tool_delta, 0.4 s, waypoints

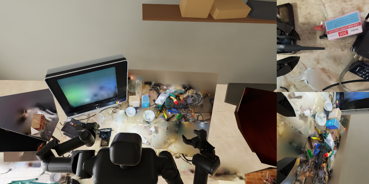R 395 1087 385, -31 59 75, 93 1 38, 94. L -331 1279 468, 5 97 24, 0 -24 97, 42. Camera 1346, 2 82 57, 100 -2 0

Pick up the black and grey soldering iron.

L500499503500500500458
